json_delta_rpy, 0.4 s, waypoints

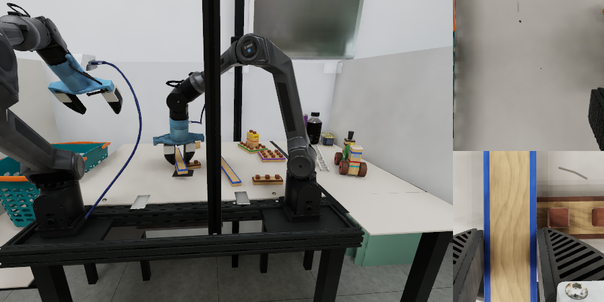R 265 49 44, 40 10 -91, 23 -97 -1, 31. L 222 273 231, 67 -9 -74, -11 -99 3, 95. Camera -494 -54 318, 95 -8 -31, -9 -100 0

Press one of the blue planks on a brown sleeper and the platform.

{"right": {"position": {"x": 0.4, "y": -0.3, "z": 3.9}, "rotation": {"roll": 0.0, "pitch": -0.4, "yaw": 0.1}, "grip": 0.00}, "left": {"rotation": {"roll": -0.1, "pitch": 0.0, "yaw": 0.0}, "grip": 1.00}}
